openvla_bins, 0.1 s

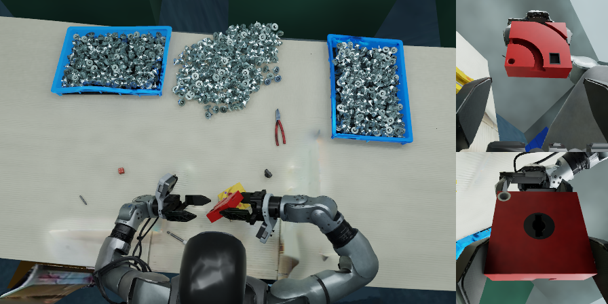R 5 129 955, -91 1 42, -40 33 -86, 72. L -72 144 995, 91 -3 -41, -38 33 -86, 81. Camera 1158, 1 -31 -95

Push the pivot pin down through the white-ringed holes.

128 128 128 128 128 128 97 128 128 128 128 128 128 242
